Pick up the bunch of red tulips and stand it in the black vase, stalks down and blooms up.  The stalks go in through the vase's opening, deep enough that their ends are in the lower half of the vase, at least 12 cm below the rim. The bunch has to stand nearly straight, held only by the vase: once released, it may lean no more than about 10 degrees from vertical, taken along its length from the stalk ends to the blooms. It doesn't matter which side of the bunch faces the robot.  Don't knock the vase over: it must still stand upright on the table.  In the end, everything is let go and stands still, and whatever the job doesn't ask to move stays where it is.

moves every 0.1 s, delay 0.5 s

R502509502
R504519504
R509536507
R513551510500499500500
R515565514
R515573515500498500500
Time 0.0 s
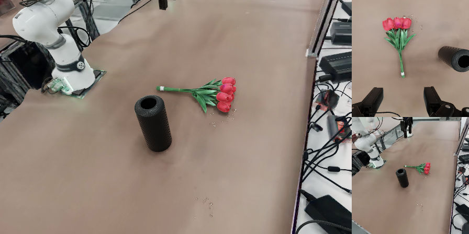C548 R486575433494600503458501409063e379512474

R515576515
R514576515499498500500
R512576513
R511575512499498501500
R510575509
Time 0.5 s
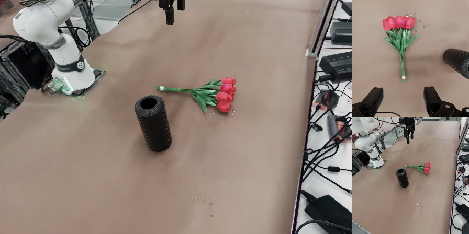C548 R490594436494600504460501408063e382513473

R509576507
R508568504
R505560502
R503542501
R502528500
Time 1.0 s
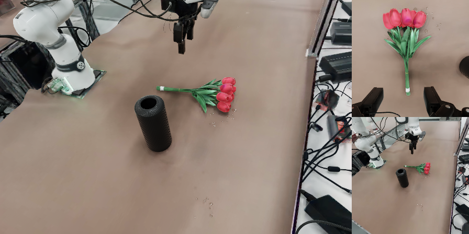C548 R495621441493600504463501407063e389515471

R502513499
R502504499
R501499499
R501498499
R500498500
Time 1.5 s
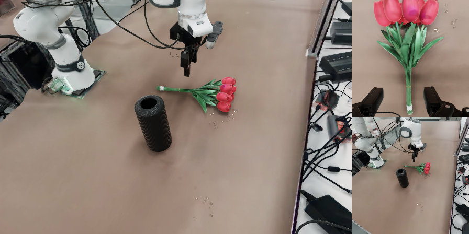C548 R497647443491600505464501407063e399520467

R500498500
R500498500
R500498499
R500498499
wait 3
R499498501
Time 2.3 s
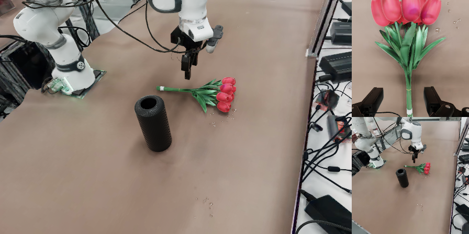C548 R497648443492600504464501407063e401521467

R498498501
R498498501
R498498500
R498498500
R498498500
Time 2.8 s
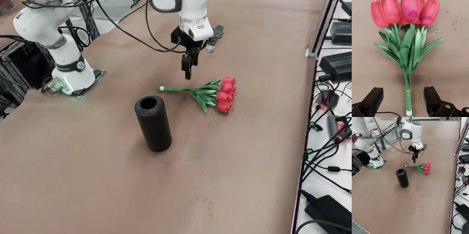C548 R498648443492600503463500407063e401521467

R498498500
R498498500
R499499499
hold
hold
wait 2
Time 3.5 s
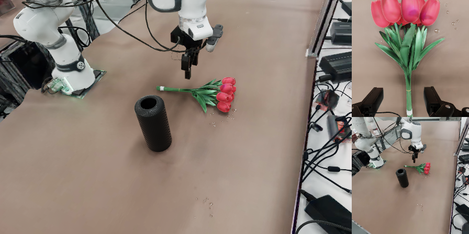C548 R497648443492600503463500407063e400521467

R501509498
R502517498
R504533497
R506547496
R509557494
R512562493
R515557492
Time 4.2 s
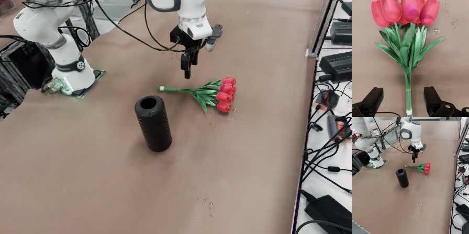C548 R497648443493600503463500407063e400521467

R519550491
R525536490
R529526488
R530516488
R529511488
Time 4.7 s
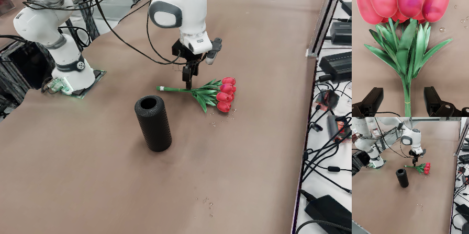C548 R497665443493600503463500407063e407526464

R523508490
R517506492
R511506495500499503500
R506506496500499503500
R504507497500499503500
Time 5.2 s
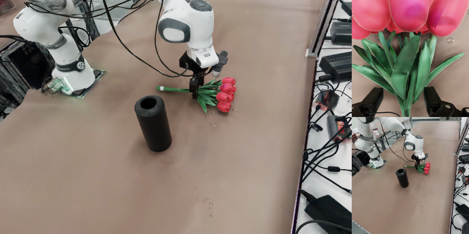C548 R504673440494600503463500407063e415532461

R502507498501499503500
R502507498501499503500
R502507497501499503500
R502507497501499503500
R502507497501499503500
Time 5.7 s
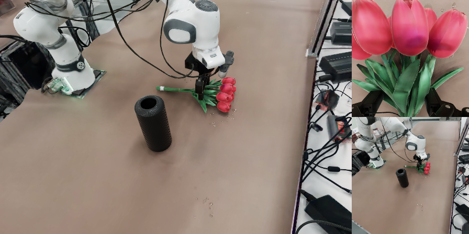C548 R509673438495600502463500407063e417535460

R502507497501499503500
R502507497501499503500
R503507498501499503500
R503505499
R502503500
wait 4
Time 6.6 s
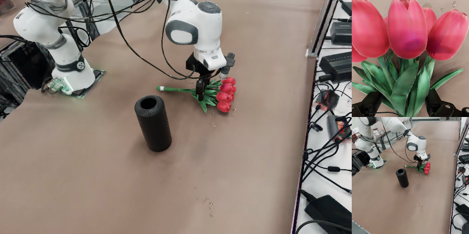C548 R509674438493600503463500407063e418536459

R500499501500500500460
R500499501500500500460
R500499501500500500460
R499499501500500500460
R499499500500500500460
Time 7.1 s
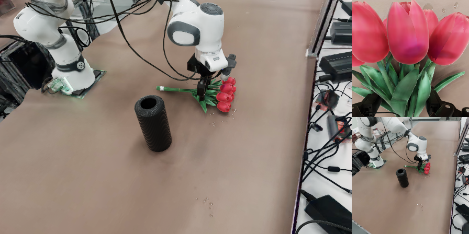C548 R509675438492600503464500407063e419537459

R499499501500500500460
hold
hold
hold
hold
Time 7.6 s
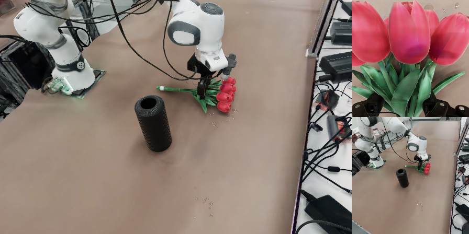C548 R509675438492600503464500407053e419537460

R499491500
R499483500
R498465499500501500490
R498447498499501499490
R495427495493506496490
R491413493488511494490
R485412491481517492490
R479418491477521490490
R475427492475523489490
R474435491475524488490
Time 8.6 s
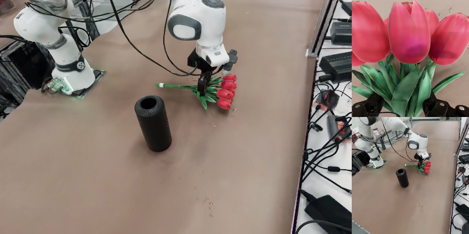C548 R510668437492600502464499407053e416534461

R474439488475524488490
R475441486475524487490
R475441483475524487490
R476441482475523487490
R475442480475523487490
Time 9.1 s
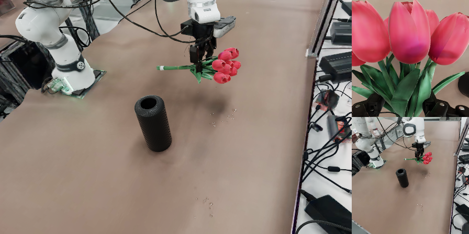C548 R509637431500597476444480420053e401521470

R475442479475523487490
R475443478475522486490
R476444478474522486490
R477444477474522487490
R477445476474522487490
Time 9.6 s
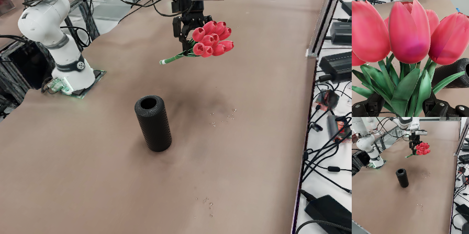C548 R500612423499581441418466454053e389515476

R478446474474521487490
R478449472473521487490
R477452470473521487490
R478455468473521487490
R474457461475520488490
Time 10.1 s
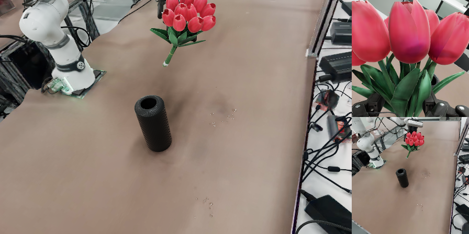C548 R491593414489559420406468490053e385513478

R469458453477519489490
R467468449484513492490
R466476448489508494490
R471488457494503496490
R474495466497500497490
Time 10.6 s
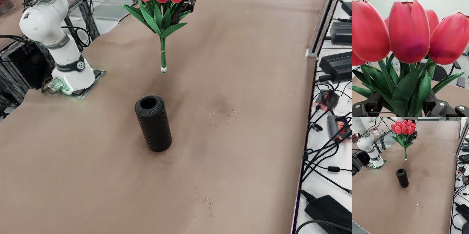C548 R478573403470532410405485526053e386514478

R482502478499497498490
R487505485500496498490
R494505492500495498490
R498504496500495498490
R501503498499495498490
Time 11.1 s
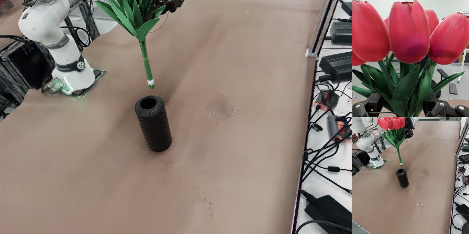C548 R465562385456518412411498545053e387514476

R501503498499495498490
R502503498500495498490
R502503498500495498490
R502502498500496497490
R502502498500496497490
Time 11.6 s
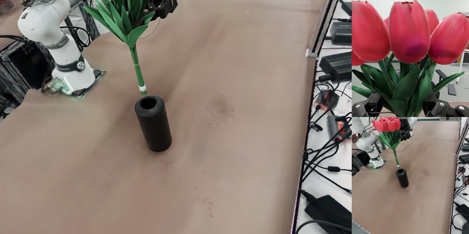C548 R461562381455518413411498545053e384513475

R502502498500496497490
R502502498500496498490
R502502498500496498490
R502502498500496498490
R502502498500496498490
R502502498500496498490
R500501498500496498490
R499501499500497499490
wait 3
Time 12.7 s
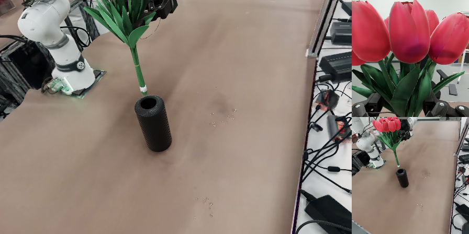C548 R461562380456518412410499545053e384513475

hold
hold
hold
hold
hold
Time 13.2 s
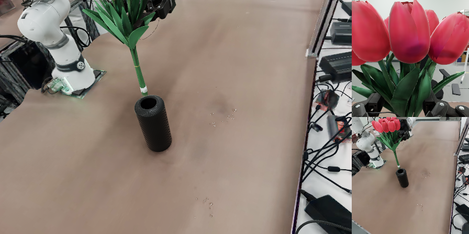C548 R461563380458518411409499542053e382513475

R500503499
R501507498499499499490
R500509498
R500511499
R500512500
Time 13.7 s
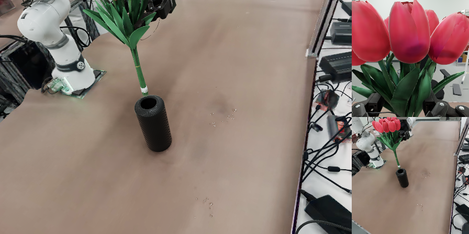C548 R461563380459518411409499542053e382513475

R500513500
R501516499
R502520499
R502525499
R503530499
R504538498
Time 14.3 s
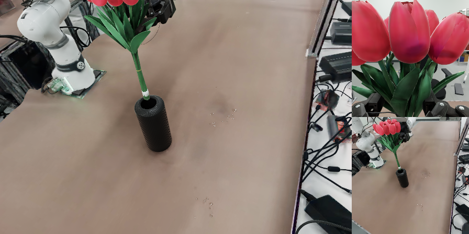C548 R461566380460518410409501541053e382513475

R504545498
R504553498
R504559499
R504562499
R504563500
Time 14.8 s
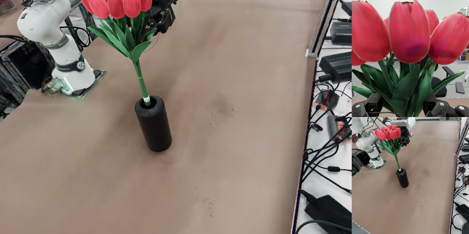C548 R460575380461518410408501540053e384513475

R504556500
R504549499
R504543499
R504541498
R503535498
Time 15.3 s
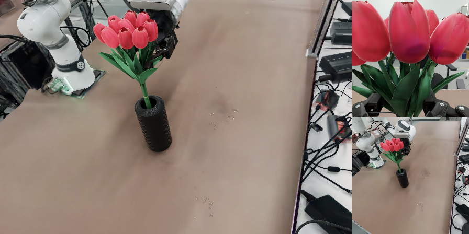C548 R460593380461519410408501540053e391516473

R503530498
R504523497
R504517497
R505511497
R506508497
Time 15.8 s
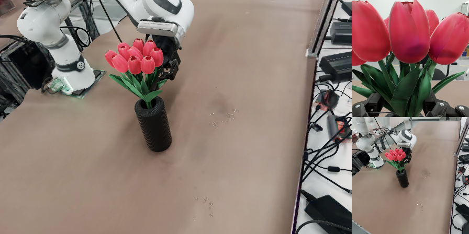C548 R461613381461519410408501540053e401520471

R506505496
R506504496
R505503496
R505503496
R505503496
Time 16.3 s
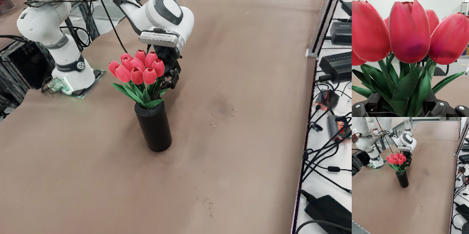C548 R460619381461519410408500540053e405523470

R505503496
R505503497
R505502497
R503501498
R502500499
hold
R500498499
R499498499
R499498499
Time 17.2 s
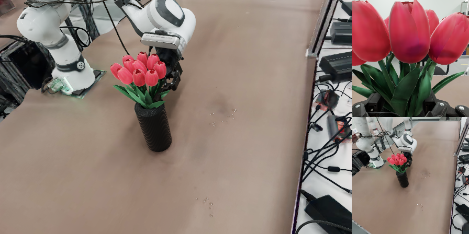C548 R461620381461519410408501540053e406524470

R499498500
R499498500
R499498500
R499498500
R499498500
R499498500
R499498500
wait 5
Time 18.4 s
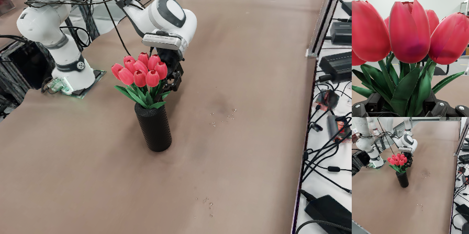C548 R462620380460518410409501540053e407524469

R499501502
R499503502
R499504502
R499506502
R500506502
R500506502
R500505501
R500505501
R500505501500500500514
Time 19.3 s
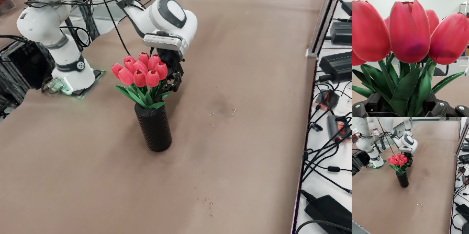C548 R462620380460517410409500541053e408525469

R500505501500500500510
R500505501500500500510
R500505501500500500509
R500504501
R501503501
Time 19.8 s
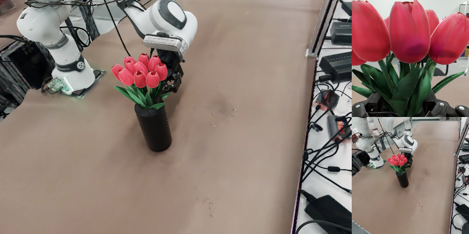C548 R461621380460517410409500541053e408525469

hold
hold
hold
hold
hold
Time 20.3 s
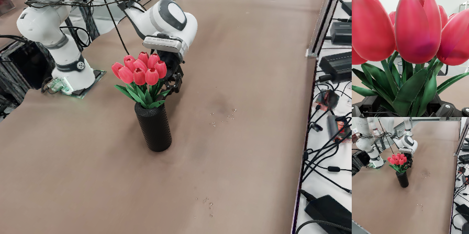C548 R461622380460517410409500541063e409525469

R500500502
R500500503
R502500507
R503499510
R506498517
R507497523
R511496531
R513495537
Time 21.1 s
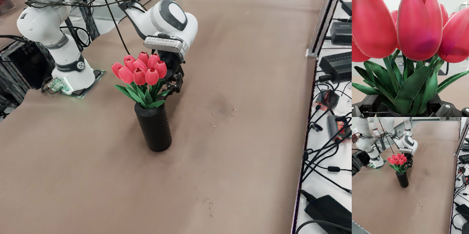C548 R462622381460517410409500541063e409526469

R514495539
R514495539
R512496533
R511497528
R507499520502502501500
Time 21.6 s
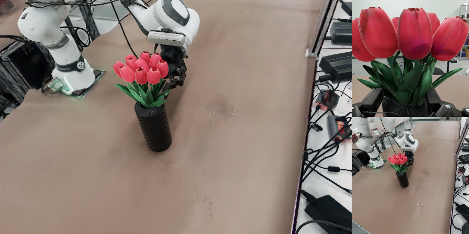C548 R465621387461516409408501540063e410526472

R504500514503502501500
R501501508503502501500
R499502504502502501500
R498502502502502502500
R498502502502502502500
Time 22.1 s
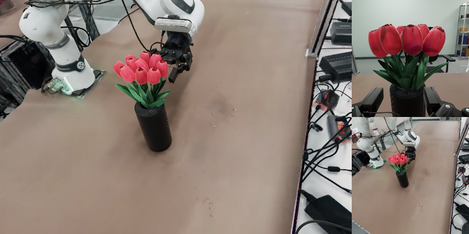C548 R471618401461516409408502540063e411526476

R498502502502502502500
R498502503502501502500
R498502503503501502500
R498501503503501502500
R498501503503501501500
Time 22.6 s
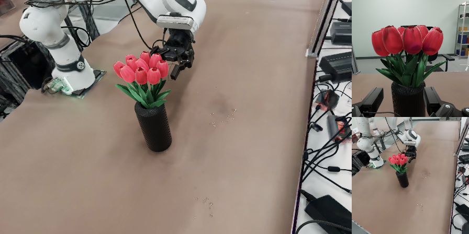C548 R472618403461516409408503540063e412527477

R498501503503501501500
R498501503503501501500
R498501503503501501500
R498501503503501502500
R498501502
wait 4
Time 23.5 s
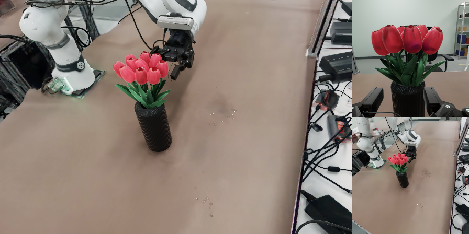C548 R472618403460517410409502541063e412527477

hold
hold
hold
hold
hold
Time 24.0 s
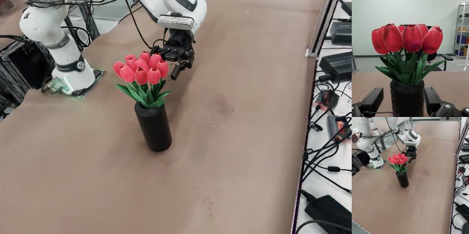C548 R472618403460517410409501541063e412527477

hold
hold
hold
hold
hold
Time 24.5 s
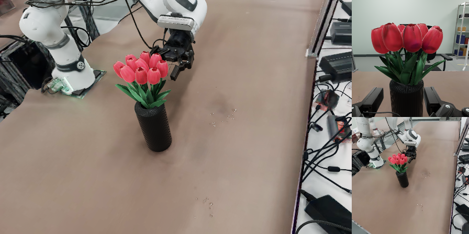C548 R472619403460518410409500541063e412527476

hold
hold
hold
hold
hold
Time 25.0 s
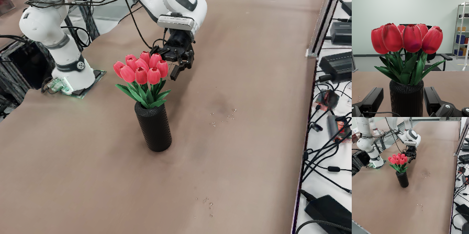C548 R472618403460518410409500541063e412527476

hold
hold
hold
